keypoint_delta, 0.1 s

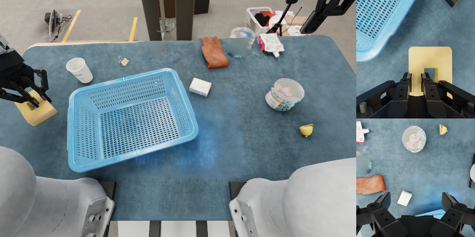R 226 186 312, 1 100 2, -1 2 -100, 85. L -417 395 258, 13 96 -25, -69 -10 -72, 14. Camera 504, -2 90 44, 100 2 0

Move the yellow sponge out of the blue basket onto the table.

L492546504509502511489499491
